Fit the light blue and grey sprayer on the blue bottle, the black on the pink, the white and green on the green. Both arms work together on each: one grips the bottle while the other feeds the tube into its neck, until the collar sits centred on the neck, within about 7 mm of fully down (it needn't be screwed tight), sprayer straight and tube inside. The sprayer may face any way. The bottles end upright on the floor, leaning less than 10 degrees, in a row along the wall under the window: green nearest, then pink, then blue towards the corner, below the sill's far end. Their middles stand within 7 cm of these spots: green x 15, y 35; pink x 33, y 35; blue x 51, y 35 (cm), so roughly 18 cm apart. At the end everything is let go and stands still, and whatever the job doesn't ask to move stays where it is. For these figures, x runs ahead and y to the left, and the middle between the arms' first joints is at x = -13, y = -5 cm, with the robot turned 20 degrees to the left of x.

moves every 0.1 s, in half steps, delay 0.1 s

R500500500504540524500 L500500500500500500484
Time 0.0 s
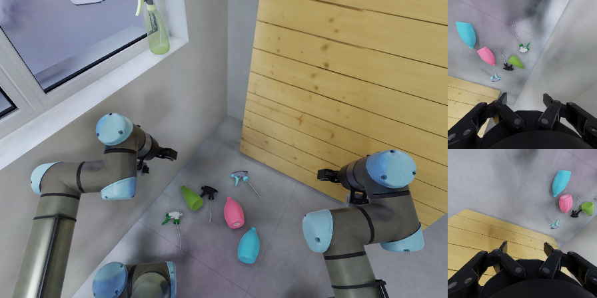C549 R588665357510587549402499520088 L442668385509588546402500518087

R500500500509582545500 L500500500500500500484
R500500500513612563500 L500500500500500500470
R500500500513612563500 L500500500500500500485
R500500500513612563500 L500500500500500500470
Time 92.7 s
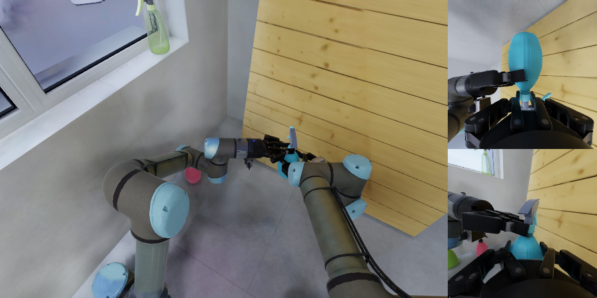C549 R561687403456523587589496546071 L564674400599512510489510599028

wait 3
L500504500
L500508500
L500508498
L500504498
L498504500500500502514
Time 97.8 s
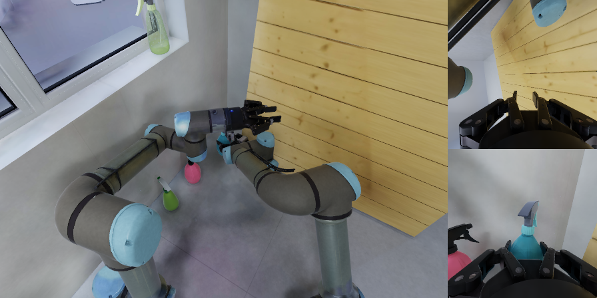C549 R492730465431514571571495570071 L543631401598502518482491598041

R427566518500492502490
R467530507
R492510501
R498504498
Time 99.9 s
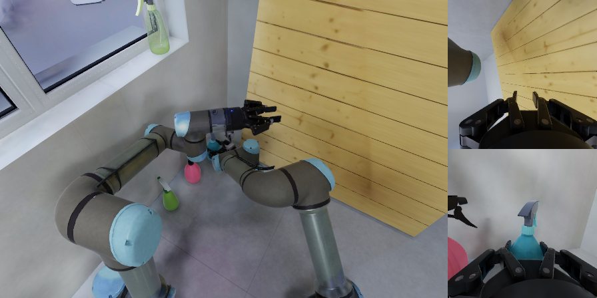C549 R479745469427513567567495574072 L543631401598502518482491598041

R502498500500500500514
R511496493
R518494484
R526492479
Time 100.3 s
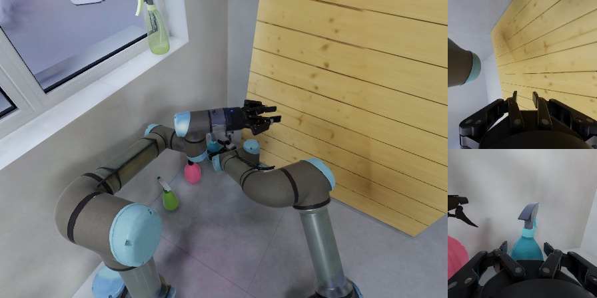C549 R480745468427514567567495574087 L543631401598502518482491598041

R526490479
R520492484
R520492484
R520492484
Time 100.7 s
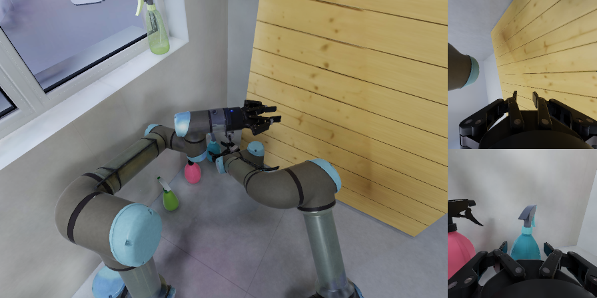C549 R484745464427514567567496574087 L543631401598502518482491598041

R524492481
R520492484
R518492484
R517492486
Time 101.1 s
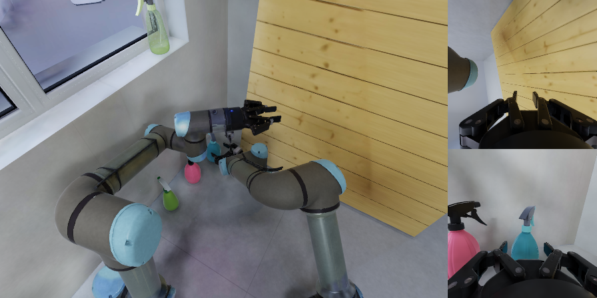C549 R488744461427514567567496574087 L543631401598502518482491598041

R511494493
R511488493
R515480488
R520474482
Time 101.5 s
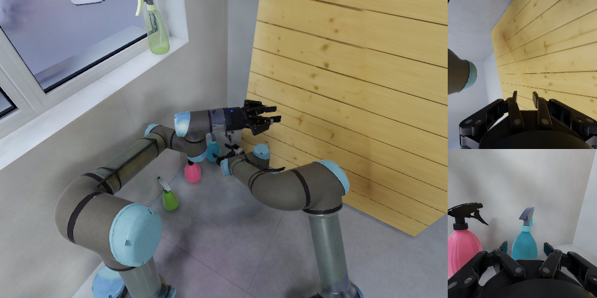C549 R490743459427514567567495574087 L543631401598502518482491598041

R520474484
R520476484
R515482488
R507490493
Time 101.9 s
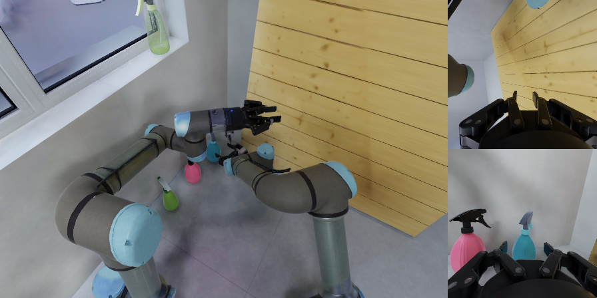C549 R493739456427514567567495574087 L543631401598502518482491598041

R502494500
R502496500
R502496500
R502496502
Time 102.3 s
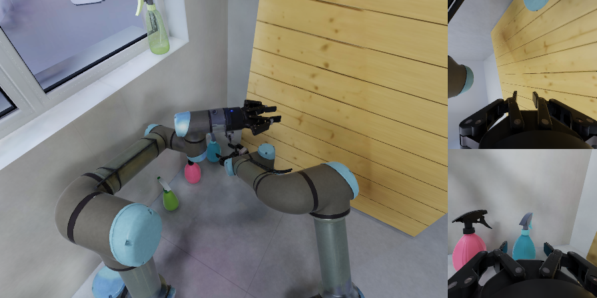C549 R494739455427514567567495574087 L543631401598502518482491598041

R502496502
hold
hold
hold
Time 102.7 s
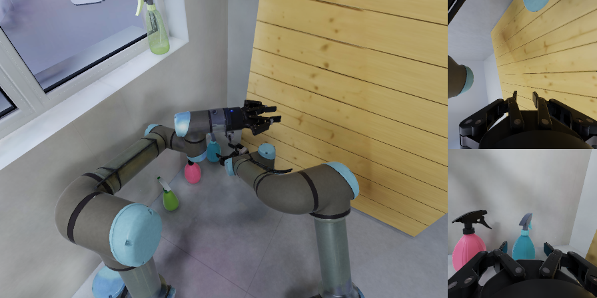C549 R494738455427514567567495574087 L543631401598502518482491598041

hold
hold
hold
hold
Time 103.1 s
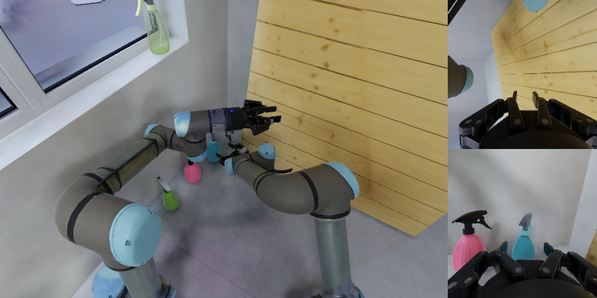C549 R494738456427514567567495574087 L543631401598502518482491598041

done
